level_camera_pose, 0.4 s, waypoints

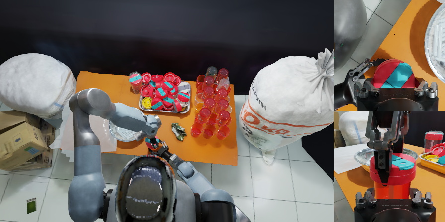R -90 1343 377, -69 34 64, 68 0 73, 71. L -86 1296 372, 0 100 -1, -50 0 87, 82. Camera 1387, 0 91 41, 100 0 0
R478836344431534564568500573071 L479824343500600499450500587082

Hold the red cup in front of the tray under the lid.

R478836344431534564568500573031 L479823343500600500453500588078
